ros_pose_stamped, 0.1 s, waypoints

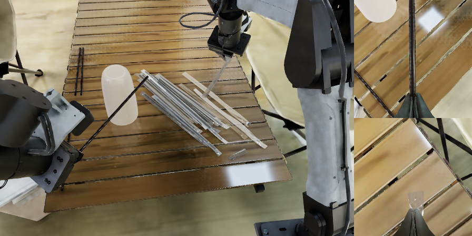R 497 -235 68, 27 -23 -94, -56 -83 4, 1. L 158 146 132, 45 -36 -82, -65 -76 -2, 4. Camera -81 2 551, 59 -10 -80, -10 -99 5
right_pose: {position: {x: 0.4966, y: -0.2348, z: 0.0681}, orientation: {x: 0.942, y: -0.284, z: 0.162, w: 0.071}}
right_gripper: {position: 0.0014}
left_pose: {position: {x: 0.1583, y: 0.1465, z: 0.1320}, orientation: {x: 0.893, y: -0.333, z: 0.286, w: 0.095}}
left_gripper: {position: 0.0043}

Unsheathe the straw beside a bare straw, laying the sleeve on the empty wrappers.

right_pose: {position: {x: 0.5581, y: -0.2330, z: 0.0472}, orientation: {x: 0.984, y: -0.051, z: 0.173, w: 0.007}}
right_gripper: {position: 0.0000}
left_pose: {position: {x: 0.1703, y: 0.1681, z: 0.1334}, orientation: {x: 0.917, y: -0.148, z: 0.350, w: 0.124}}
left_gripper: {position: 0.0022}
